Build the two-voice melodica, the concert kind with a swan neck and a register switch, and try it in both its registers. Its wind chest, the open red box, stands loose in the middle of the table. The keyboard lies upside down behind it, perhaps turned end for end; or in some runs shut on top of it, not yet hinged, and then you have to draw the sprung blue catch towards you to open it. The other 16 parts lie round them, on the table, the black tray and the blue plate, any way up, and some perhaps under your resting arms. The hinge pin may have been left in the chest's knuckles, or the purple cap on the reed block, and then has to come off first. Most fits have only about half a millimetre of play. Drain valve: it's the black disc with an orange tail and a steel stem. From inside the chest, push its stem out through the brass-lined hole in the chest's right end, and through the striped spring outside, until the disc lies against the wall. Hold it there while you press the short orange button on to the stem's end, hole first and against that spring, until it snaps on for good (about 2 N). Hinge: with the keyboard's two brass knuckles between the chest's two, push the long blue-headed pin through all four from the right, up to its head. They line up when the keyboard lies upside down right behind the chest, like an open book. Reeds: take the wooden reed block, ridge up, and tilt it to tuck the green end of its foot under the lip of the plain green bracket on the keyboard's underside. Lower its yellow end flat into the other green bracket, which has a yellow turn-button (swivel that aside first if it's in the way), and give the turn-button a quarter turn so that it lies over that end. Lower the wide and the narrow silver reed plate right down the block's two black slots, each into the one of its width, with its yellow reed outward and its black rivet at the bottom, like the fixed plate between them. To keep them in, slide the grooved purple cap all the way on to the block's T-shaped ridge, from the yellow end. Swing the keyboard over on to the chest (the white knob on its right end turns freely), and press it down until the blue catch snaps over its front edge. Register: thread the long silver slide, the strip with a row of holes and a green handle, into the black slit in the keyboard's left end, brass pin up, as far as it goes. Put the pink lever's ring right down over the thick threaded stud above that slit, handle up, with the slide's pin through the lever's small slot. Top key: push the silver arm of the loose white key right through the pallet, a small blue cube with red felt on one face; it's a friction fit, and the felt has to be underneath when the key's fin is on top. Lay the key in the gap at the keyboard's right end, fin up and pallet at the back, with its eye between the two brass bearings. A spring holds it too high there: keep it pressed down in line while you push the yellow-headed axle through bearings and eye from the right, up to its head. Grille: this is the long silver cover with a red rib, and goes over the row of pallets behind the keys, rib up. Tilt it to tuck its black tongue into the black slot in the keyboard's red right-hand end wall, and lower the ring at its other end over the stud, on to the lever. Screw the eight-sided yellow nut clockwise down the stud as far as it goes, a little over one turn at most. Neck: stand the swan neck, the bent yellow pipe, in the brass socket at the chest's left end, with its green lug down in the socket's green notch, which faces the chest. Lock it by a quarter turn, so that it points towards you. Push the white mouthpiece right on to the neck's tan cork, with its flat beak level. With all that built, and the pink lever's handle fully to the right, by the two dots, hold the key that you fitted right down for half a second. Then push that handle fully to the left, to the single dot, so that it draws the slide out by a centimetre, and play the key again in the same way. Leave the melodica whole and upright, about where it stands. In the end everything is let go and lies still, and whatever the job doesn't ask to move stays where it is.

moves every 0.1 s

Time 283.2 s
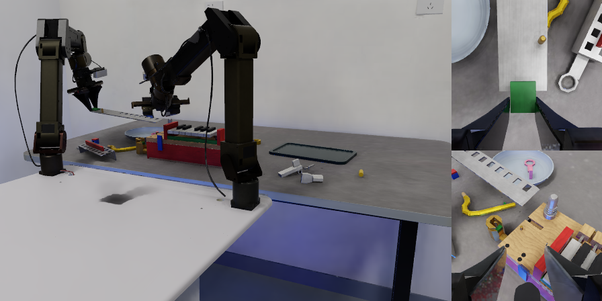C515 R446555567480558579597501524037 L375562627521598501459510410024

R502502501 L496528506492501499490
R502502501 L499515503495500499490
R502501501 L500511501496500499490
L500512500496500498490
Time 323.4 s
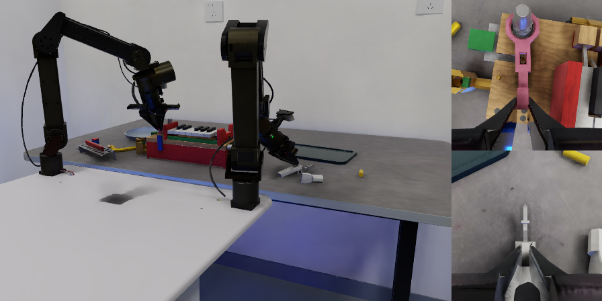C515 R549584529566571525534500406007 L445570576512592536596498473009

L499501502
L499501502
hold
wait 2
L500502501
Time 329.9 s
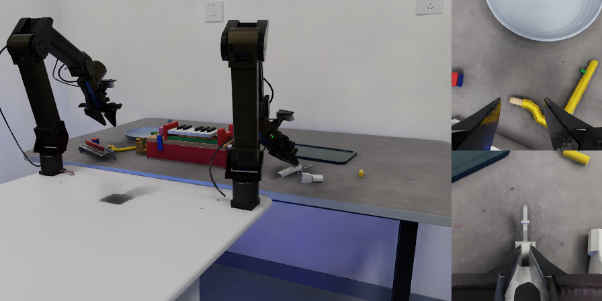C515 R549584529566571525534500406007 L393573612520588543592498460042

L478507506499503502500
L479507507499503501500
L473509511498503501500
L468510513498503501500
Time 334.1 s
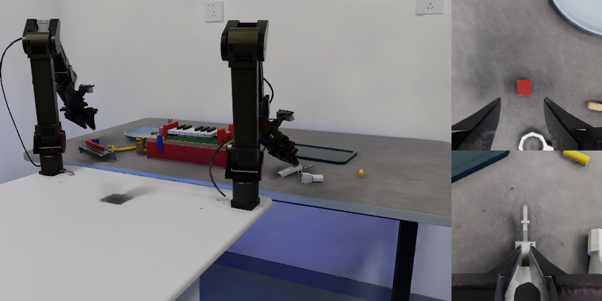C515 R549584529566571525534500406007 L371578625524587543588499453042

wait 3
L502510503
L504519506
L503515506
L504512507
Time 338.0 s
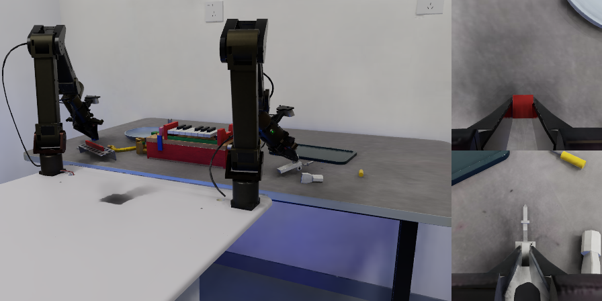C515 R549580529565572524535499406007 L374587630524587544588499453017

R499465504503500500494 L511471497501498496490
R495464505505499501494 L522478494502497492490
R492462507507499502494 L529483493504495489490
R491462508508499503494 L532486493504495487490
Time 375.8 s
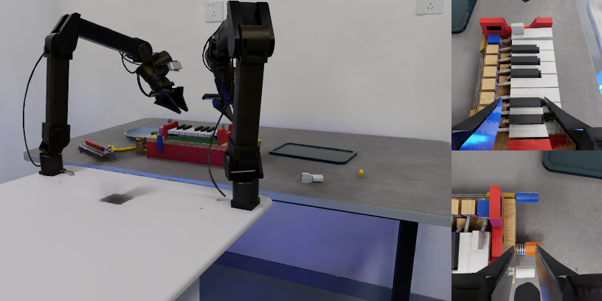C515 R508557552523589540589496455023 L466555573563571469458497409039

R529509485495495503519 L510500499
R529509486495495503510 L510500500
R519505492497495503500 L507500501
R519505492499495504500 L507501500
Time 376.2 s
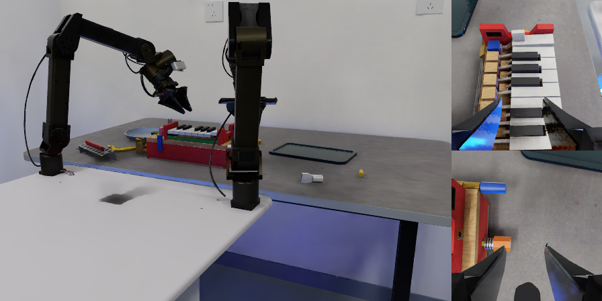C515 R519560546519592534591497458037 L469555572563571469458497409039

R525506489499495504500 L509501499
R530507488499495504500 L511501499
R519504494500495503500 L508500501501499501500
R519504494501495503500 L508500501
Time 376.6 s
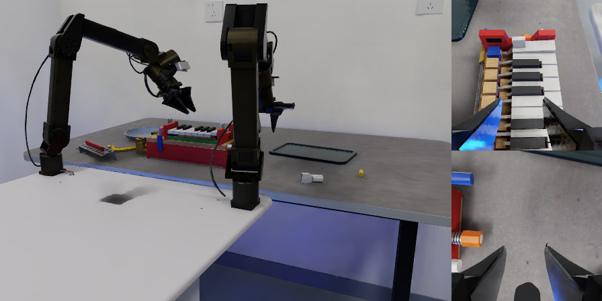C515 R529563541515594532592499460037 L472555571563571468458497409039

R525505492503495504500 L509501499
R531506489503495504500 L510501498
R519503495503494503500 L507501500
R519503495504494502500 L508500501
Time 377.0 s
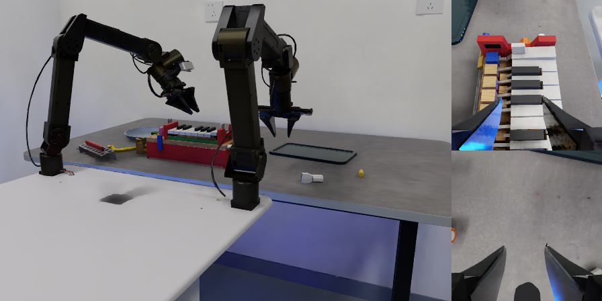C515 R539566536510594533593503462037 L475555569562571468458496409039

R525505493505494502500 L509500500
R531507490505495502500 L511501498501499500500
R521504496505495502500 L508501500
R521503496506494501500 L508501501
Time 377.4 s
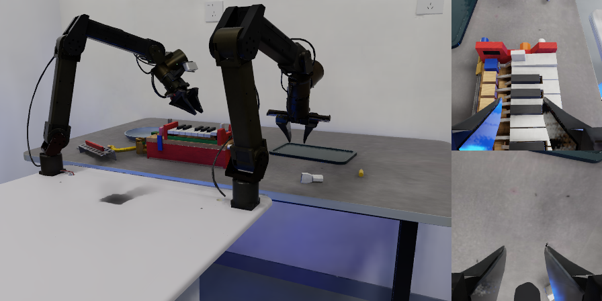C515 R550569531507593536593506465037 L478555568562571468458496409039

R526504493508494501500 L510500500
R532505490508495500500 L511500499
R521502496507495500500 L508500500
R521502497508495498500 L508500501
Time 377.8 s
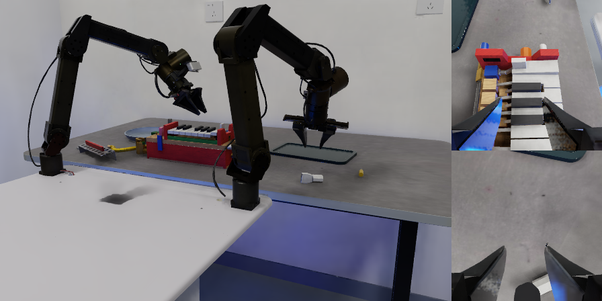C515 R560571526506591541594509467037 L481555566562571468458496409039

R527503494509495498500 L510501500501499500500
R533505491509496497500 L512501499
R523502496508495497500 L508501500
R523501497509495496500 L508500500
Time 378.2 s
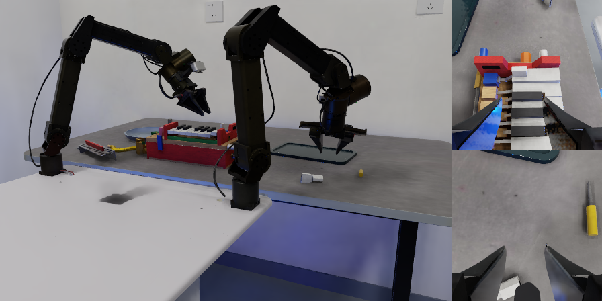C515 R570574521507588547595509470037 L484555565562571467458495409039

R528502494510496495500 L510500500
R533504491510497494500 L511500499
R524501496509496495500 L508501500
R520500498508496495500 L507501501
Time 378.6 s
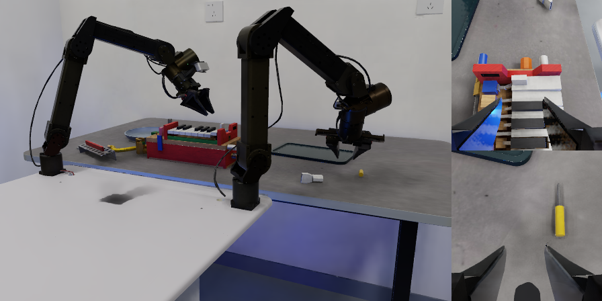C515 R581577517511583554596506471037 L487555564562571467458495409039

R518499498508497495500 L507500502
R517500498507498495500 L507500502501499500500
R515499499507498495500 L506500501
R512498501506497496500 L504501501
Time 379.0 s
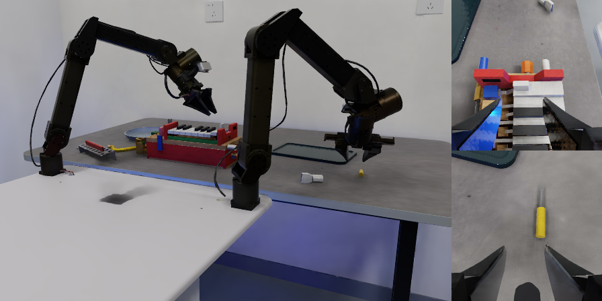C515 R587578514515580558596503472037 L489555563562571467458495409039

R510498501505497497500 L504501501
R508498502505498497500 L504501502
R507498501505498497500 L503501502
R507498501505498498500 L503501502
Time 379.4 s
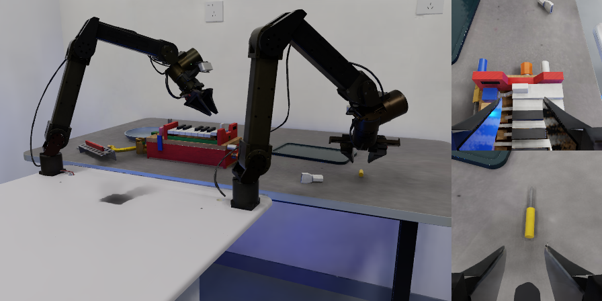C515 R590578513516579560596501472037 L490555563562571467458495409039

R507498501505498498500 L504501502
R505497503505498498500 L504501502
R503497504504498498500 L503500503
R501497504504498499500 L502500504
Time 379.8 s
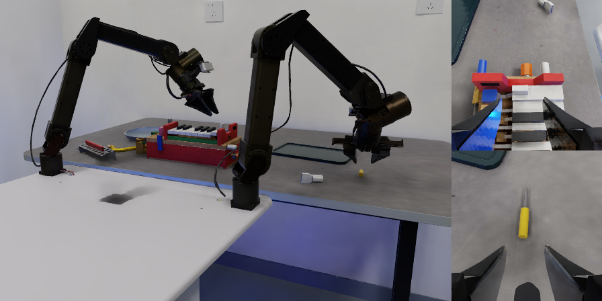C515 R591579513518577561596500472037 L490555563562571467458495409039

R500497504503498499500 L501500503
R500497504503498500500 L501501503
R500497504503498500500 L501501503
R499497504503498500500 L501501503
R498498504503498500500 L501501503
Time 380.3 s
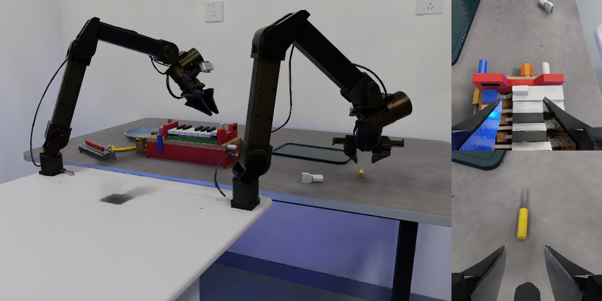C515 R592579513518577561596500472037 L490555563562571467458495409039

R499498503503498500500 L501501503
R499498504503498500500 L501501503
R499497504503498500500
R499497504503498500500
R499498504503498500500
R499498504503498500500
R499498503503499500500
R499497503503499500500
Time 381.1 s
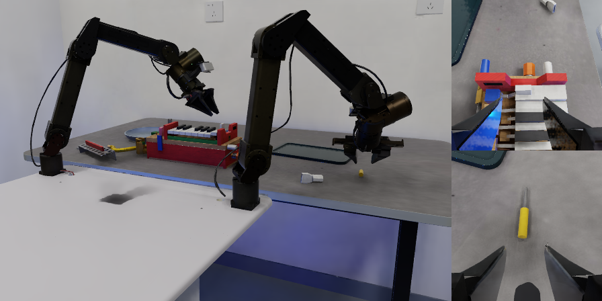C515 R591579513517577561596500473037 L491555563562572468459496409039

R499497504503498500500
R500496504503498499500
R499497504503499499500
R499497504503499500500
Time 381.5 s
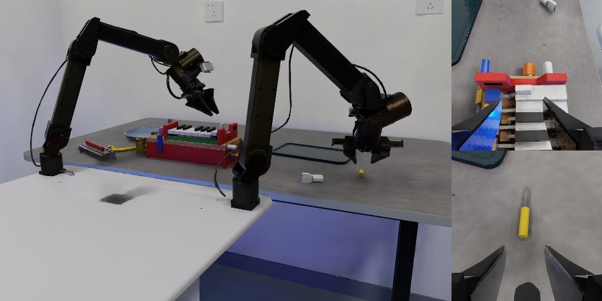C515 R591579512517577561596500473037 L491555563562572468459496409039

R501496503503499500500
R501497503503499500500
R499498504503498500500
R498498504503498500500
R500507509503501500500 L506508497498500501493
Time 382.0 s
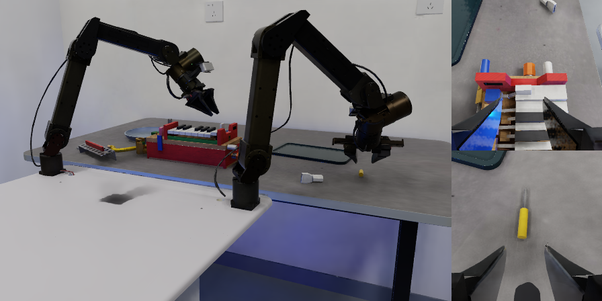C515 R591579513518577561596500472037 L491556563562572468459496409038

R501515514503503500500 L511517494497501501493
R503510512503502500500 L508513494498501501496
R505508511502502499500 L506508494
R505510511502503499500 L506506495
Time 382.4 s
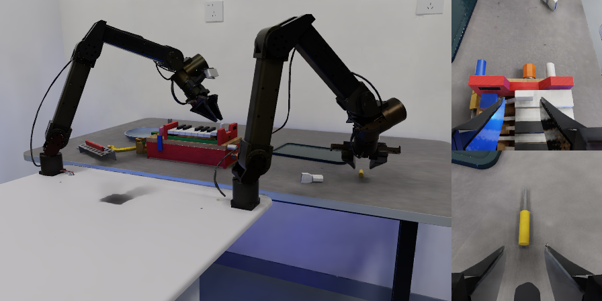C515 R592584516520577561595500469037 L494560562561572467458494409034

R503511511502502499500 L505508496
R504508509 L504508497499500501500
R504506508 L503507498
R503505507502500500500 L503506497
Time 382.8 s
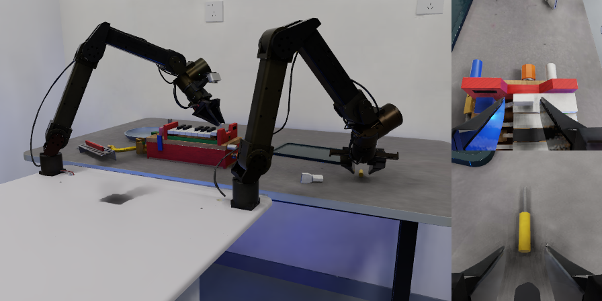C515 R592588519521577560594500467037 L496563561561572466458493409034

R502502505 L502503498
R502502505 L502504498
R502504506 L502506498
R502505507 L503507498
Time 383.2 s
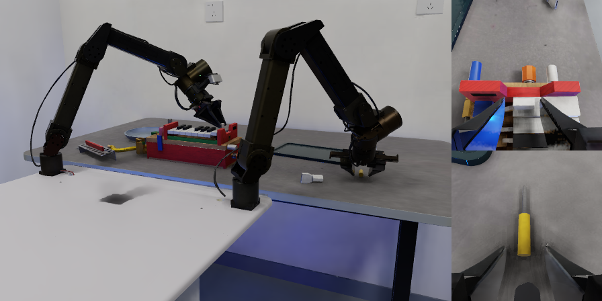C515 R593590520521577560594501466037 L497564560561572466458493409034

R502504507 L502506498
R502501505 L501504498
R501500503 L500502499
R500500502
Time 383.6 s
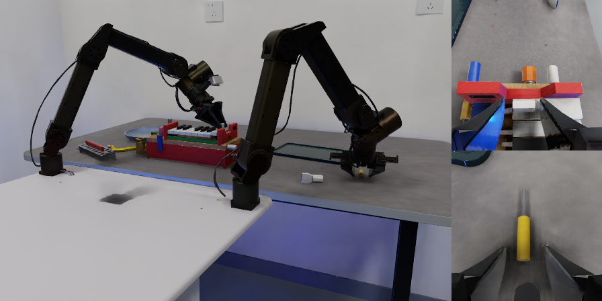C515 R593591521521577560594500466037 L497565560561572466458493409034

R500500502
R500500502
R500500502
R499500502
hold
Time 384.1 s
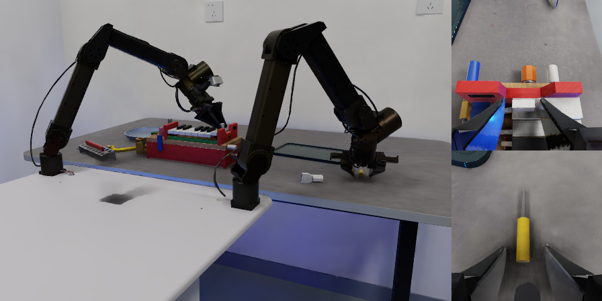C515 R594591521522576561594500467037 L497566560561572466458493409034

hold
hold
R499500501501500500462 L500500499500500500467
R499500501501500500462 L500500500500500500467
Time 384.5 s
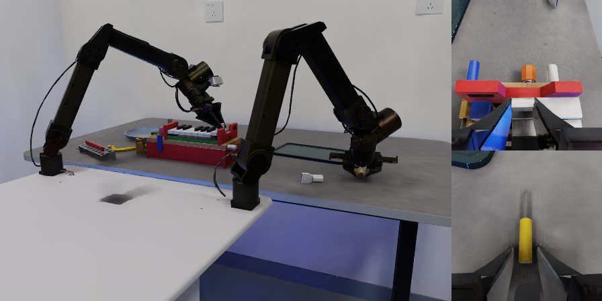C515 R593591521521576562594501467017 L497566560561572466458493409019

R501500500500500500477 L500499500500500500482
R502500499499501500489 L500499500500500500482
R501500499499501500489 L500500500500500500482
R501500499499500500489
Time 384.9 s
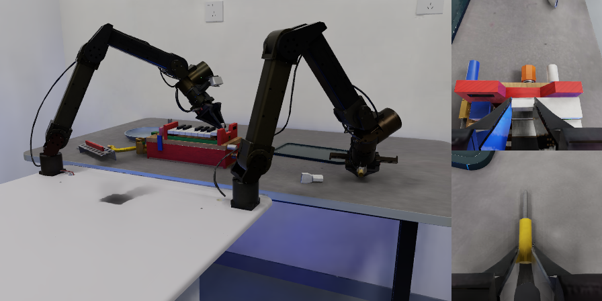C515 R593591522521576562594501467011 L497566560561572466458493409019

hold
hold
hold
hold
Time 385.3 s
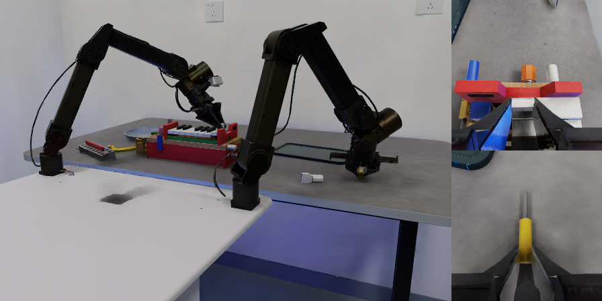C515 R593591521521576562594501467011 L497566560561572466458492409019

R500489499
R500477499
R493472503500496499490
R485474505499492500490
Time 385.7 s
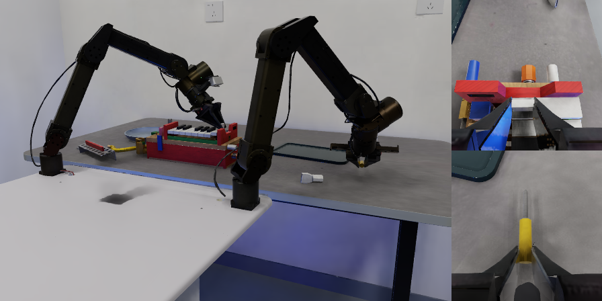C515 R592583522520576561595500469011 L497566560561572466458492409019

R474485509499485501490
R467491513499480501490
R462495515499478502490
R463493515500477501490
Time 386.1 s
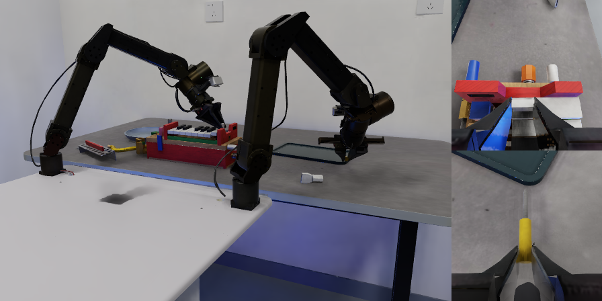C515 R581580526504579561600501493011 L497566560561572466458492409019

R463493515501477501490
R463493515501478501490
R462492515502478501490
R463492514502478501490 L500501500
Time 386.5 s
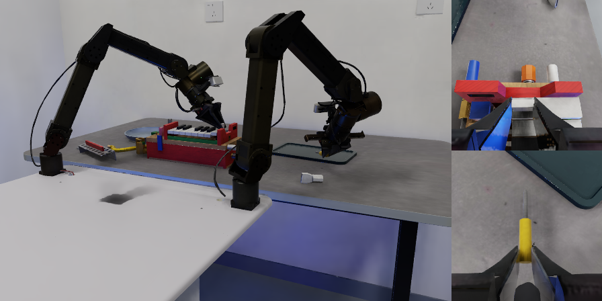C515 R568579531486579560598501521011 L497566560561572466458492409019

R463492514502477502490 L499502500501500500490
R462492514503477502490 L499503499
R461493514503478502490 L499503499502500500490
R461493514503478503490 L498504499
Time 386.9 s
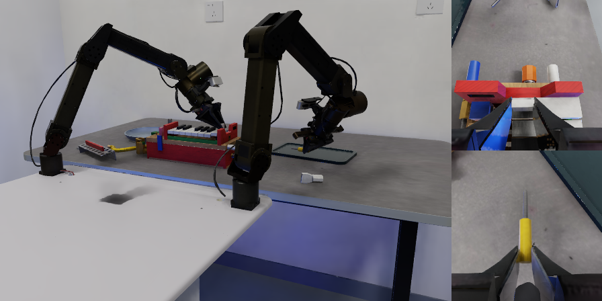C515 R555577536469578554588501548011 L497566560561572467458494409019

R461493514504478503490 L498504500
R461493513504479504490 L498505500502500501490
R461492513504479504490 L498506500
R461492513505479504490 L497506500
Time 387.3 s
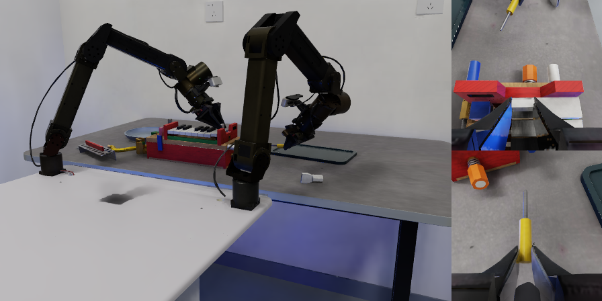C515 R541575541453576546571501571011 L497566560562572468458495409019

R460492513505479505490 L497506500502499501490
R463492511504481505490 L497507500
R474493507503487504490 L497507500
R479494506503491504490 L497507500
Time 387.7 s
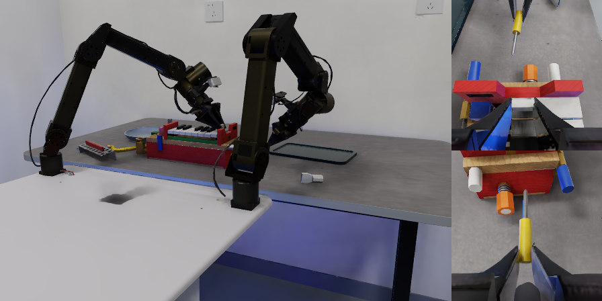C515 R530574545442573537553500585012 L497567560563571469458497409019

R480495506503492504490 L497507500501500502490
R480494506502492504490 L497507500
R483494505502494504490 L497508500
R489496503501497504490 L497507500
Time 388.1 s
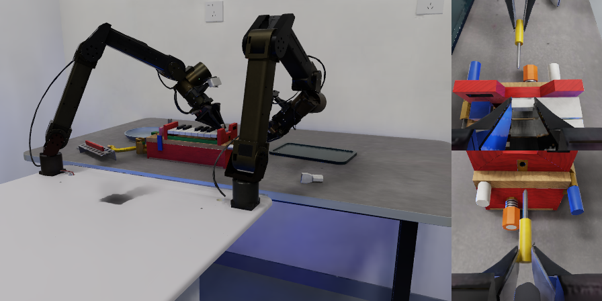C515 R525573547438571533545498589012 L497567560563571469458498409019

R490496502501499503490 L497507500501499503490
R490496503 L497507500501499503490
R489496504 L497507500
R490496505 L497507500
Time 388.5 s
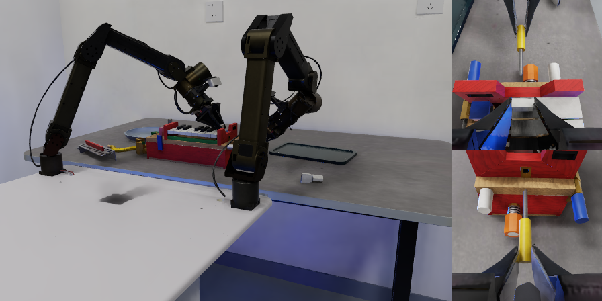C515 R522573548437571532544498590012 L497567560563571470458498409019

R490496504500500503490 L497507500
R491495504500500503490 L497506500
R494496503500501503490 L497506500
R496496502501501503490 L497506500
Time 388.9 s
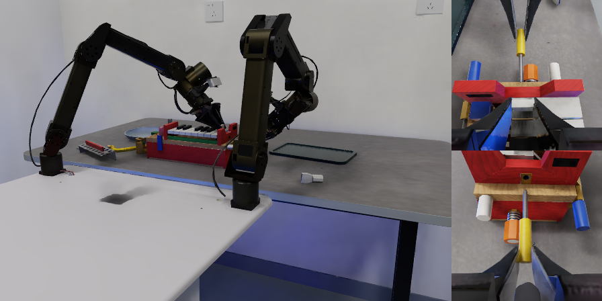C515 R521573549437571532544499590012 L497567560563572470458499409020

R497496501 L497506500
R497496501 L497505500
R497496501 L498505500
R497496501 L498505500
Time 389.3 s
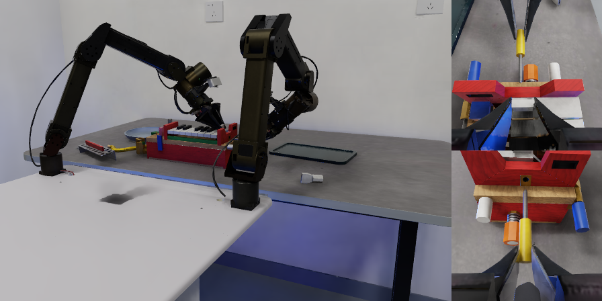C515 R520573549436570532544499590012 L497567560563572470458499409020

R498497500 L498505500
R498497500 L498505500
R498497500 L498505500
R499497500 L498505501
R499498500 L498505500
R498497500 L498505500
R498497501 L498505500
R498497501 L498505500
R498498500 L498505501
R498498500 L498505500
R498497500 L498505500
R499497501 L498505501
R499497501 L498505500
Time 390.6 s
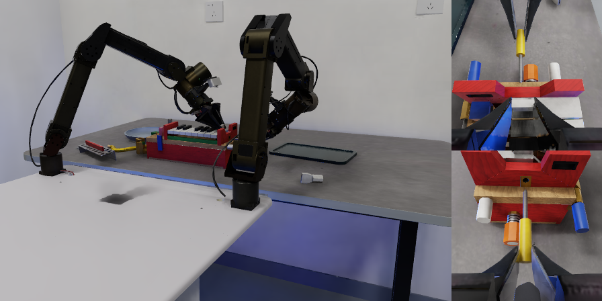C515 R520573549436570532544498590012 L497567560563572470458499409020

R498498500 L498504500
R498498500 L498505500
R498498500 L498505501
R498497500 L498505500
R498498500 L498505500
R497497501 L498505501
R495496502 L498505500
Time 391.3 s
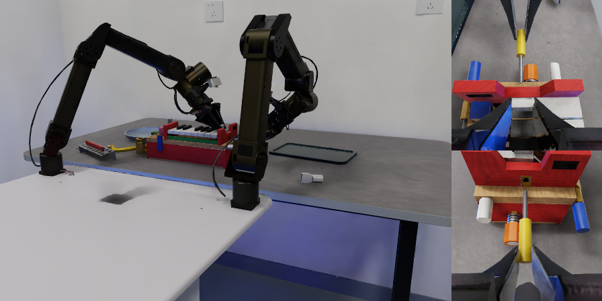C515 R520573549436570532544499590012 L497567560563572470458499409020

R494495503500501502490 L498505500
R494495503 L498505501
R496496502 L498505501
R497496502 L498505500
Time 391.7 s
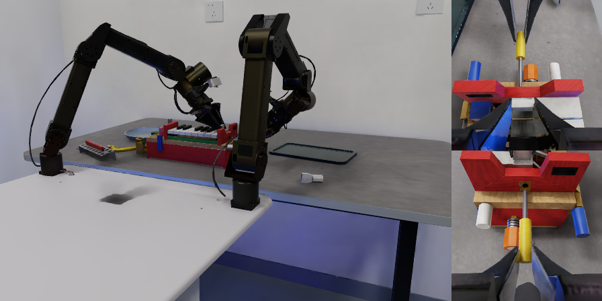C515 R519572549436570532544499590012 L497567560563572470458499409020

R498497501 L498505500
R498497501 L498505501
R498497501 L498505501
R498497500 L498505500
R498497500 L498505500
R498497500 L498505501
R498497501 L498505500
R498497500 L498504500
R498497500 L498504500
R498498500 L498505501
R498498500 L498505500
R496497501 L498505500
R494497502 L498505501
R493497503 L498505501
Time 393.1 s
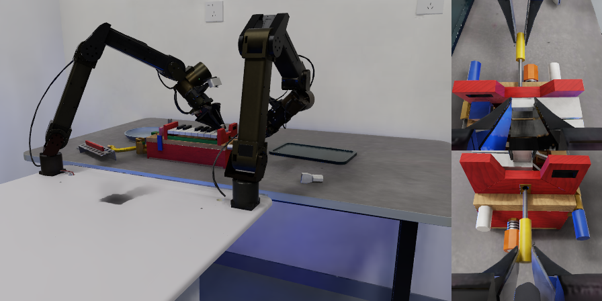C515 R518572550436570532544499590012 L497567560563572470458499409020

R494497503 L498504500
R494497503 L498505500
R494498503 L498505500
R493498503 L498505500
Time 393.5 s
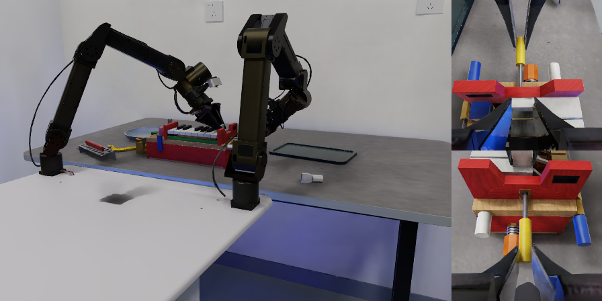C515 R516572551436570532544499590012 L497567560563572470458499409020

R494497503 L498505501
R494497503 L498505501
R494498502 L498504500
R494498502 L498504500
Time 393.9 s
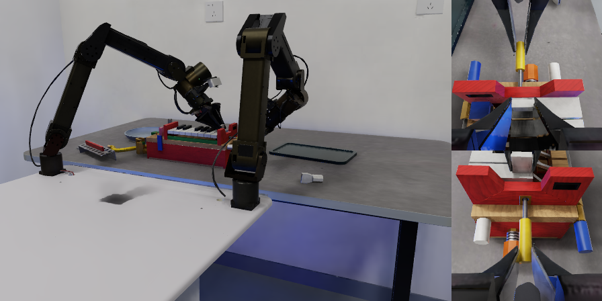C515 R514572552436570532544499590012 L497567560563572470458499409020

R494498503 L498504501
R494498503 L498504501
R494498502 L498504500
R494497502 L498504500
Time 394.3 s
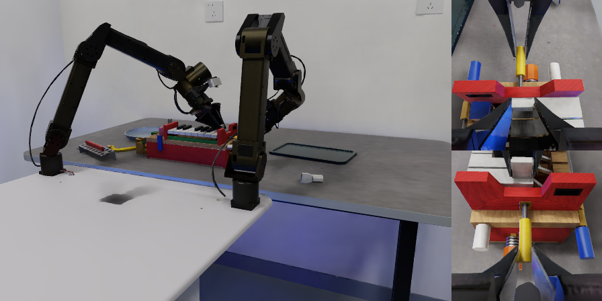C515 R513572552436570532544499590012 L497567560563572470458499409020

R494497503 L498504500
R495497502 L498504501
R496498501 L498504501
R497498500 L498504500
